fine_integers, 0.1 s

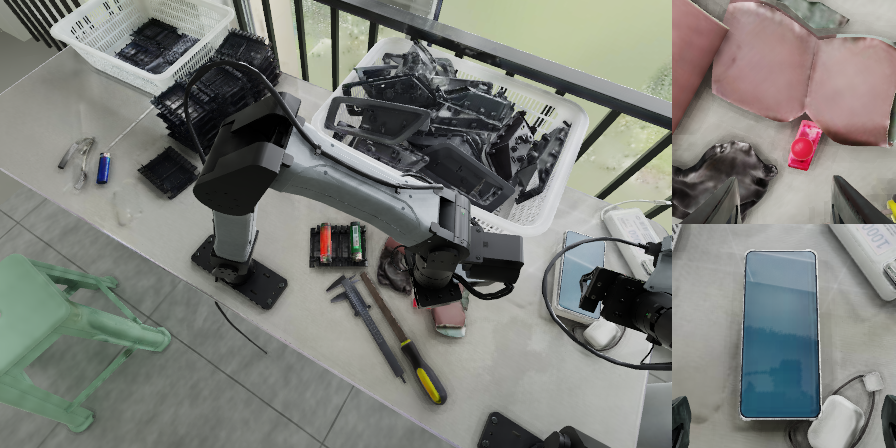R 270 -276 135, 60 13 -79, 21 -98 -1, 95. L 145 -22 67, 11 -9 -99, -74 -67 -3, 45. Camera -114 2 695, 39 26 -88, 54 -84 -1
27028,-27588,13544,-28895,-3017,-9840,9514,14521,-2214,6667,28319,-12629,2153,4532

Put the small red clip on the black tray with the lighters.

27044,-27590,13557,-28894,-3007,-9848,9558,14063,-2313,5545,28163,-12986,1654,4554
